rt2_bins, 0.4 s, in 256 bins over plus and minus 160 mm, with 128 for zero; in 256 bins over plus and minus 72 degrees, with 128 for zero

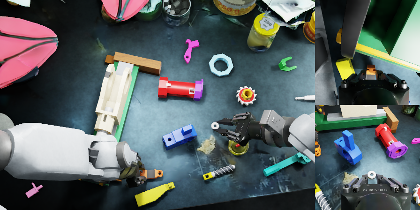R 381 -211 30, 42 57 -71, 80 -60 -1, 21. L 298 23 18, -3 -26 -96, 99 -12 0, 23. Camera 91 33 1278, 30 -7 -95, -23 -97 0

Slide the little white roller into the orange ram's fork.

0 127 128 150 128 128 128 255 128 128 128 128 128 128 255
